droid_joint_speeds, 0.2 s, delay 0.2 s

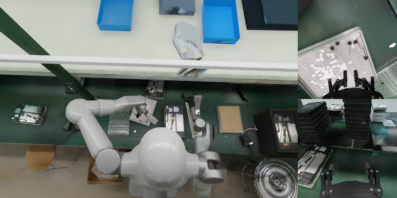R joints -22 8 2 -121 7 25 7, 459 -217 198, 95 15 -29, 16 -99 1, 71. L joints -88 34 120 -106 -10 32 -54, 325 123 78, 0 0 -100, -81 59 0, 16. Camera 61 46 1282, 30 2 -95, 4 -100 -1

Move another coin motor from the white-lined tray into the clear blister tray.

[0.00, 0.00, 0.00, 0.00, 0.00, 0.00, 0.00, 0.00, 0.08, -0.20, -0.08, 0.11, 0.08, -0.03, -0.08, 0.78]
